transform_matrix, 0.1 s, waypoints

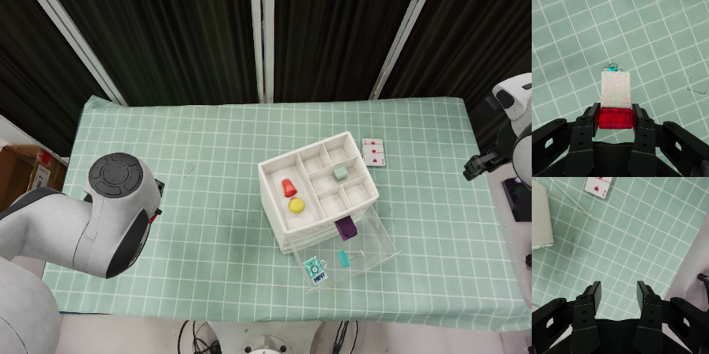R 489 -411 271, 0 -1 -100, 41 -91 0, 41. L 405 287 146, 10 23 -97, 91 -41 0, 35. Camera 202 -8 875, 39 3 -92, 5 -100 -2
right matrix: 0.913 0.408 -0.003 0.489 0.408 -0.913 -0.006 -0.411 -0.005 0.004 -1.000 0.271; gripper: 0.041
left matrix: 0.396 0.912 0.105 0.405 0.882 -0.410 0.234 0.287 0.256 0.000 -0.967 0.146; gripper: 0.035

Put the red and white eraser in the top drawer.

right matrix: 0.912 0.409 0.006 0.490 0.409 -0.912 -0.001 -0.410 0.005 0.003 -1.000 0.272
left matrix: 0.440 0.890 0.114 0.387 0.862 -0.455 0.225 0.257 0.252 -0.001 -0.968 0.155; gripper: 0.000
